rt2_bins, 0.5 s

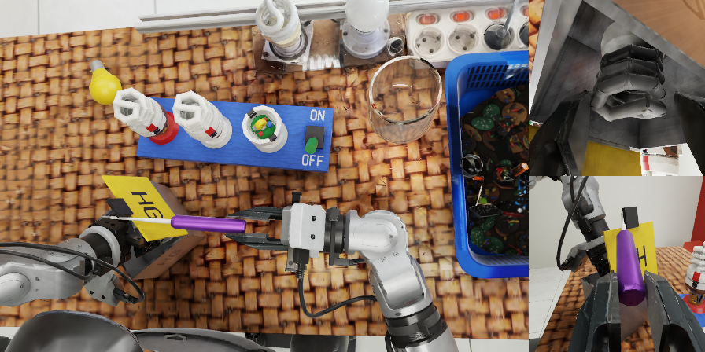R 182 -42 193, 4 100 8, 100 -4 -1, 18. L 187 125 81, 39 -23 -89, 29 95 -12, 60. Camera 145 -202 853, 15 19 -97, 4 -98 -18

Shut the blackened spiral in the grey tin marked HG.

0 128 128 128 128 128 128 244 118 146 164 128 128 127 67
